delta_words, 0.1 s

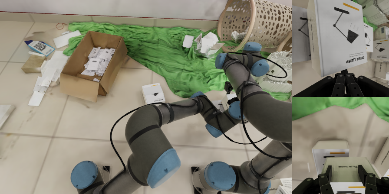R 534 884 567, 3 96 -27, 99 0 10, 61. L 549 878 397, 55 80 25, 83 -56 0, 0. Camera 1048, 0 85 53, 100 0 0

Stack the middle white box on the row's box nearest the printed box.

R left 14 away 1 cw 1 close 1 L left 17 up 2 away 6 tipaway 0 close 1
